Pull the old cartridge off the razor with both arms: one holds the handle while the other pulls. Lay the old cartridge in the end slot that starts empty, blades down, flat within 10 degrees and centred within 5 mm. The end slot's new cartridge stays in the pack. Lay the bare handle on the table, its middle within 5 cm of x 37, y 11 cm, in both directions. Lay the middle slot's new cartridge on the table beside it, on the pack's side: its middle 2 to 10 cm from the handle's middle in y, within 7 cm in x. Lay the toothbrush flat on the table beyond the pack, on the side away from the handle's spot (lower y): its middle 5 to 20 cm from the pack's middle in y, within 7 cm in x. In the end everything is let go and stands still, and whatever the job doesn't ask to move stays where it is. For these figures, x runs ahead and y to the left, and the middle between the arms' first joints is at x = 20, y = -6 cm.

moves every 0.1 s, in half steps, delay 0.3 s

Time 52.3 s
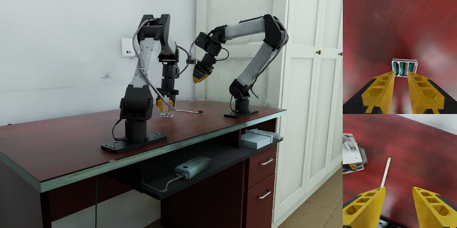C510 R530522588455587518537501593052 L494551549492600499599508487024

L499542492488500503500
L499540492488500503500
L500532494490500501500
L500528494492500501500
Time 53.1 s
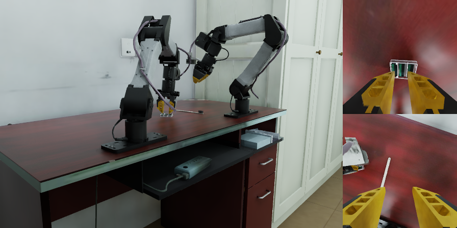C510 R530522588455587518537501593052 L494553548491600498599508487022

L502514500
L502514498
L502514498499500508500
L502514498499500518500
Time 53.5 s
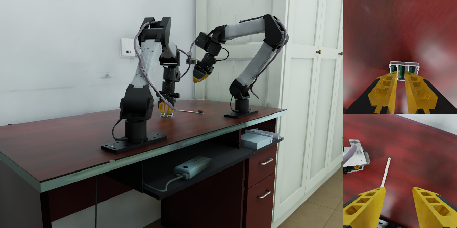C510 R530522588455587518537501593052 L494555548491599496599509487013

L500516498500500526500
L500516498500500528500
L500516498500500520500
L498518498497498512500
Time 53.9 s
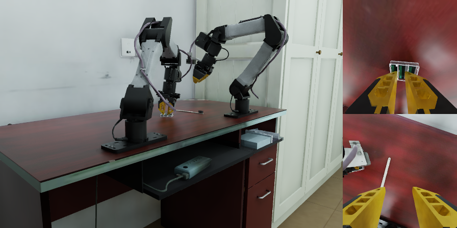C510 R530522588455587518537501593052 L494555548486599497598514487013

L498518498497498506500
L502518498
L500518498
L500518498
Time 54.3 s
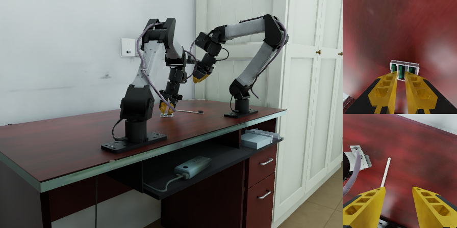C510 R530522588455587518537501593052 L494555548476597498596524486013

L502518496
L500518498
L500518496496498500495
L502518498496498500495
L502518496496500500495
L502518496496500498495
